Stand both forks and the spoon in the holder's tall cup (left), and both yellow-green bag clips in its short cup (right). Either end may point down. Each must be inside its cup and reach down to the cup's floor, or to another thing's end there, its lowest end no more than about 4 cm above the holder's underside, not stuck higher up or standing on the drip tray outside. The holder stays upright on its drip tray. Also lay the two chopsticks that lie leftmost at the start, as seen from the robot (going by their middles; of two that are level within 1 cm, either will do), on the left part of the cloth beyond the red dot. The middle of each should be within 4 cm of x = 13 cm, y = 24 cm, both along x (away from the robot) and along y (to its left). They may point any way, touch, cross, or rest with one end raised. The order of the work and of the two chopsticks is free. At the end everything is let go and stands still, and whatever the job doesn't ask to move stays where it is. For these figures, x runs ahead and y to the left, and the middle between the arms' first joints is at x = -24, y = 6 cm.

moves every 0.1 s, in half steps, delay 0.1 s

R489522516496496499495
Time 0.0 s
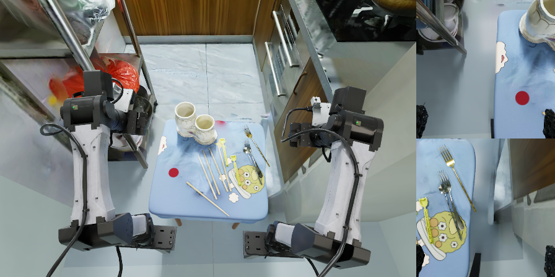C559 R582646335504588547600500492094 L445644348503587549600502491094

R477542530492492499495
R469564546487490498489
R469570556485492496492
R474568559489494496500
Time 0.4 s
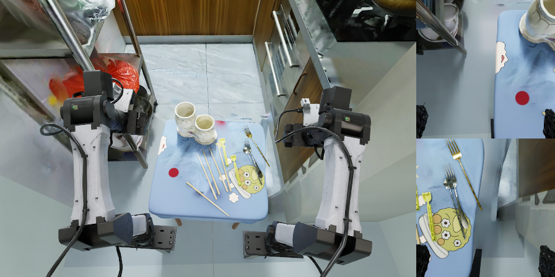C559 R577652338501591541600500498084 L445644348503587549600502491094

R476564559491494493492
R475564557491496493492
R473562557491494493495
R473566557491494493492
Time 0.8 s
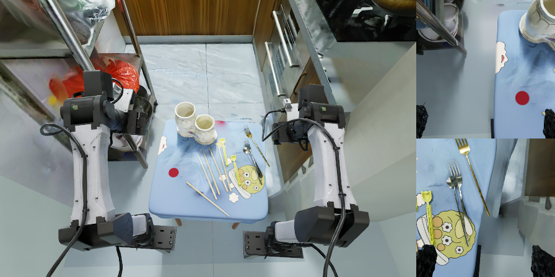C559 R572663346499594534600499505074 L445644348503587549600502491094

R473568555489494494492
R473568553489494494500
R471570554489494496492
R471568554489494496492
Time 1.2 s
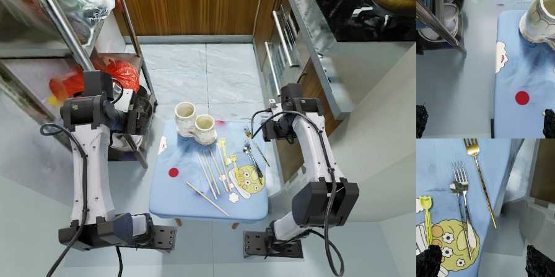C559 R567674354499596527599498511065 L445644348503587549600502491094

R471566554489492496500
R469564556489492494492
R468558560491492493492
R468550562495490495500
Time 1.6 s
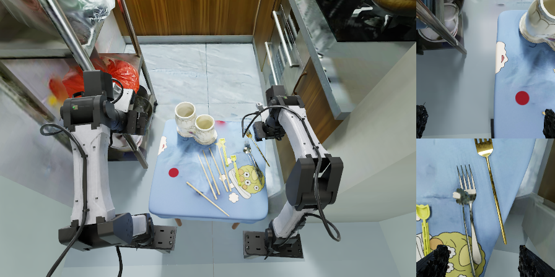C559 R561687361498599517599499517054 L445644348503587549600502491094

R469552558493490495492
R471556554491490493492
R472556549491490493500
R478542534493492495500
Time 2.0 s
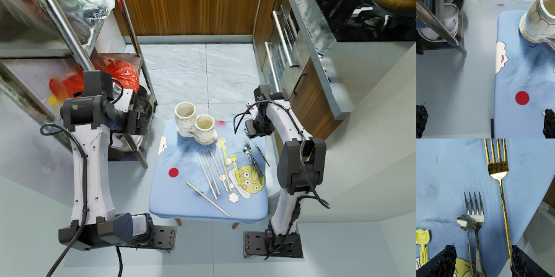C559 R556697369499599511598499522045 L445644348503587549600502491094

R487536517493494495500
R493530507491494495500
R495532505491496493500
R494534503489496494500
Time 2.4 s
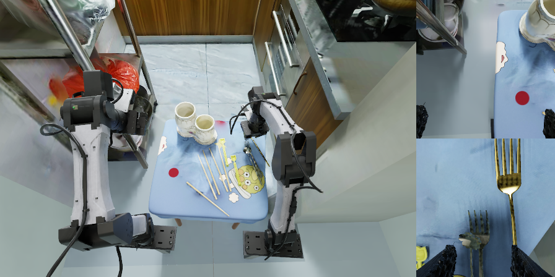C559 R554703371499600506597499524045 L445644348503587549600502491094

R496530499489496494500
R496522501491496495500
R498518500493496495500
R496518499493496495500
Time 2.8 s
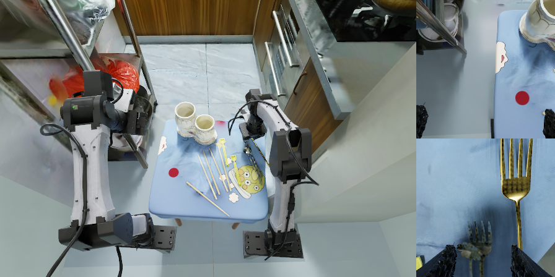C559 R554708371500600502597500525045 L445644348503587549600502491094

R496520499491496495500
R496520499491496495500
R498514498493496495500
R497506496495496495500
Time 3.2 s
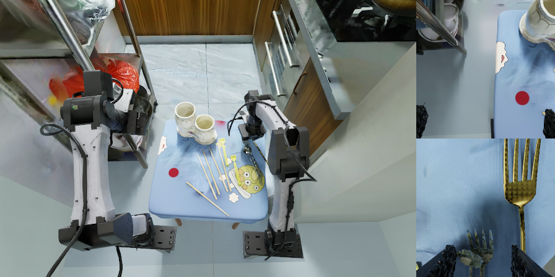C559 R553711372500600500597500525045 L445644348503587549600502491094

R497502496495496495500
R497502496495496497500
R499502496495496497500
R499502496495496497500
R499502496495496497500
R499502496495498497500
R499502496495498497500
R499502496495498497500
R499504494495498495500
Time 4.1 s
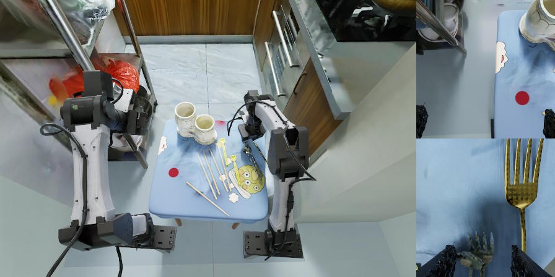C559 R553711372500600500597500526045 L445644348503587549600502491094

R501504494495498495500
R501504494493498497500
R501504494493498497500
R501504494493498497500
R500504490493498497500
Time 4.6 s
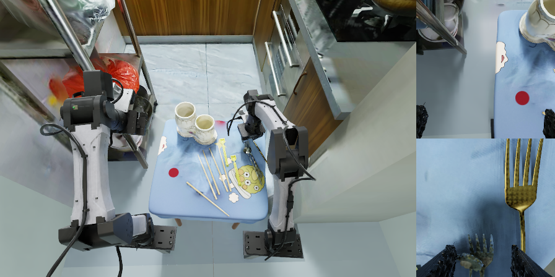C559 R553711373500600501597500526045 L445644348503587549600502491094

R500504490493498497500
R500504490493498497500
R500504490493498497500
R500504490493498497500
R500504490493498497500
R500504490493498497500
R502502489493498497500
R502500489
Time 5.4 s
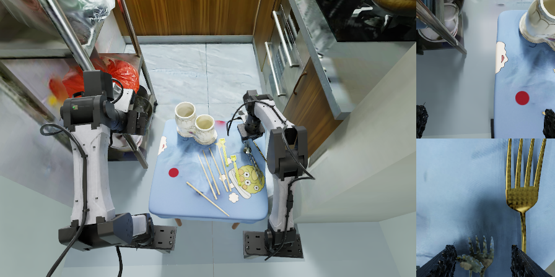C559 R553711372501600500596499527044 L445644348503587549600502491094

R503498493
R501500496
hold
R501500496
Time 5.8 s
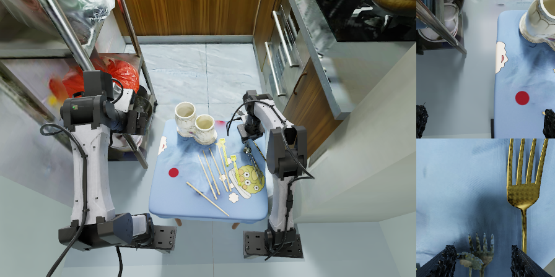C559 R553711372501600498596499527044 L445644348503587549600502491094

R501500496
R501504492
R500510490
R500516488496500499500
R499520484494500499500
R499522484494500499500
R501526482492500499500
R503530479490500500500
R503532479490500500500
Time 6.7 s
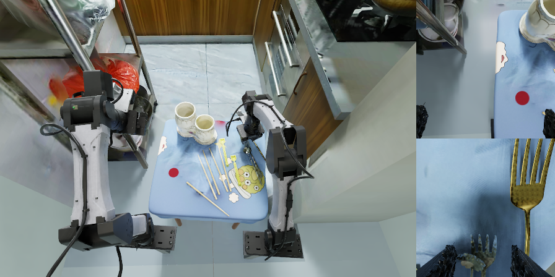C559 R553712372502600497596499528044 L445644348503587549600502491094

R502534477490500500500
R503534479489502498500
R503530481490502500500
R501530484492502499500
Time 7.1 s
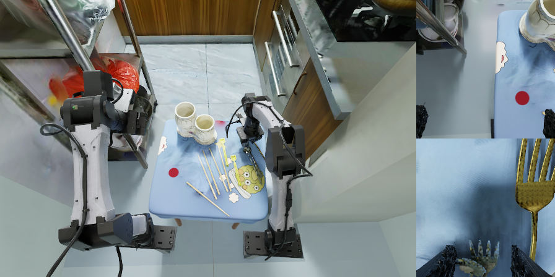C559 R553715370502600494596500528044 L445644348503587549600502491094

R501528484492502499500
R501526484492502499500
R503530483492502499500
R503532481490502500500
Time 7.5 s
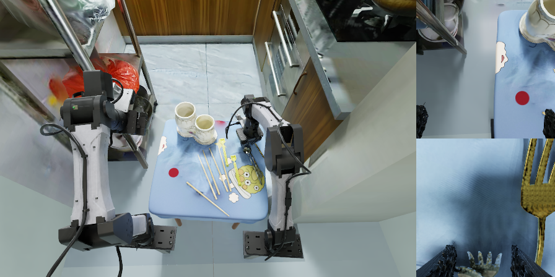C559 R553717370502600492596500528044 L445644348503587549600502491094

R501530482490502500500
R500500500500500500500
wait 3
R500502500500500500494
R500500500500500500494
R500502500500500500488
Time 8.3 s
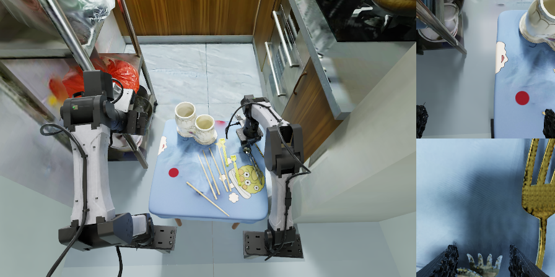C559 R553717370503600492596500528040 L445644348503587549600502491094

R500502500500500500488
R500502500500500500488
R500500500500500500488
R500502500500500500488
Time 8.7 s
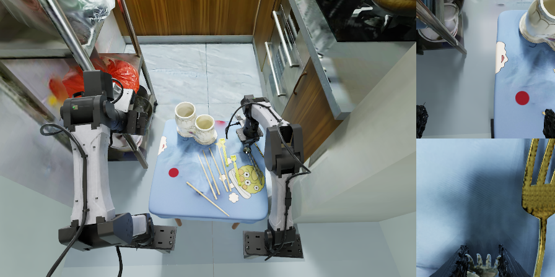C559 R553717370503600492596500528024 L445644348503587549600502491094

R500502500500500500488
R500502500500500500494
R500502500500500500494
R507470505500500500494
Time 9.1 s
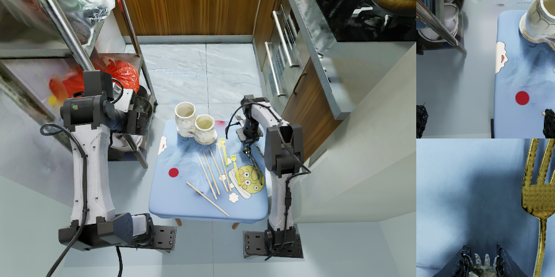C559 R553717370503600492596500528023 L445644348503587549600502491094

R516440511500500500504
R496402523511498506500
R473380523522496512500
R448372519529494517500
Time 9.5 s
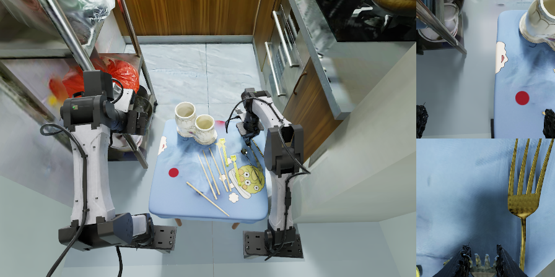C559 R552710374502600497596499529023 L445644348503587549600502491094

R429354522538494522500
R437370521534496521500
R429362522539496526500
R428360520541498527500
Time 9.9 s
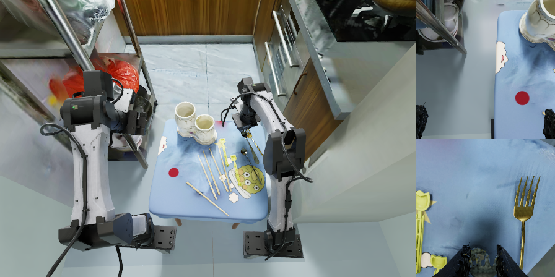C559 R545696379498599510594499534023 L445644348503587549600502491094

R419346524548498530500
R431366522541498527500
R427354527548498530500
R427350533552498534500
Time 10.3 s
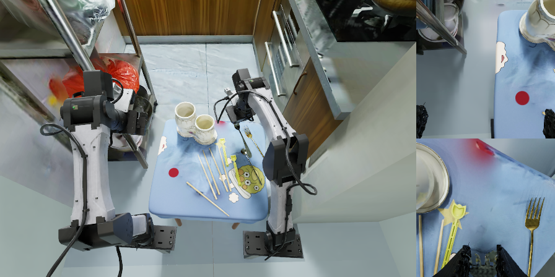C559 R536683380491597523593500538023 L445644348503587549600502491094

R440372529546498531500
R428352531552496534500
R424338531559496536500
R438358529552498534500
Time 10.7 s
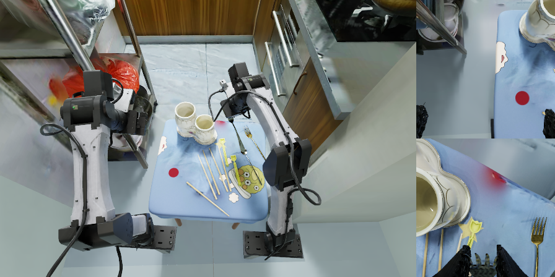C559 R528673382483592535592501540023 L445644348503587549600502491094

R432344528557496535500
R431338526561494538500
R443362522552496534500
R438352517557494535500
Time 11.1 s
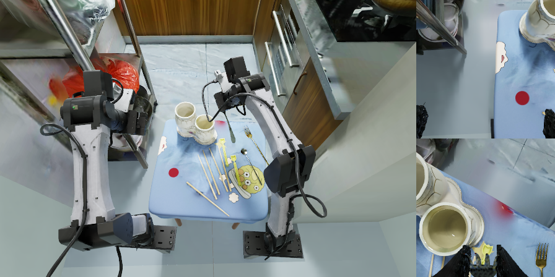C559 R519661385475583551590501543023 L445644348503587549600502491094

R435350513559492536500
R427342513564490540500
R443362510555492535500
R445354510557492537500
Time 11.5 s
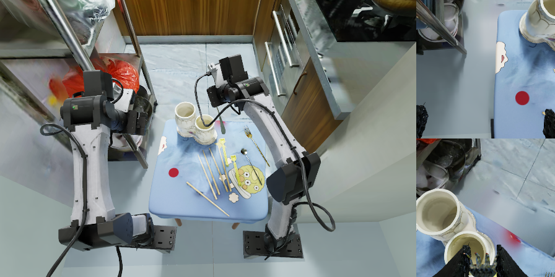C559 R511650386466570563588501547023 L445644348503587549600502491094

R444348508561492538500
R436344503568490541500
R451358500559492536500
R455352500561494538500
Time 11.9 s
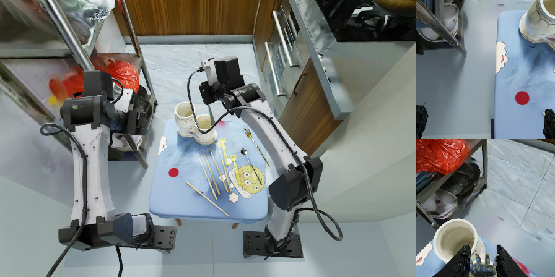C559 R502642387457555572586500551023 L445644348503587549600502491094

R448362515557496537500
R435374521553496536500
R439384525546496531500
R449414535537500526500
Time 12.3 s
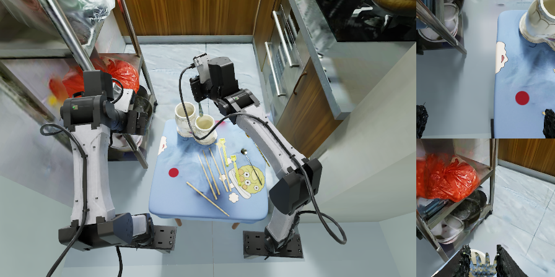C559 R493634388450539577583499555023 L445644348503587549600502491094

R459432544528504522500
R464436539524504520500
R469430532524504520500
R476424524524504520500
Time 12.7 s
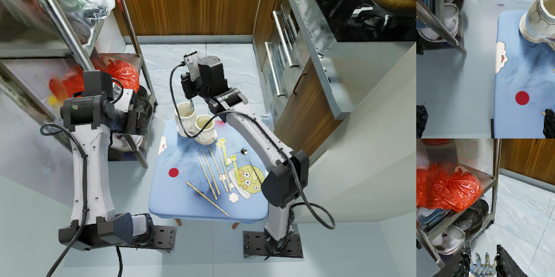C559 R486635393449535578583498555023 L445644348503587549600502491094

R481424521524504520500
R483426519522502521500
R483432519521502519500
R483432519521502519500
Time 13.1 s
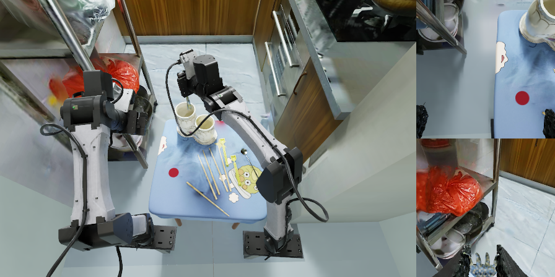C559 R483635396449534579583498555023 L445644348503587549600502491094

R481434518520502519500
R486434515520502519500
R492432512520502519500
R495432509519502517500
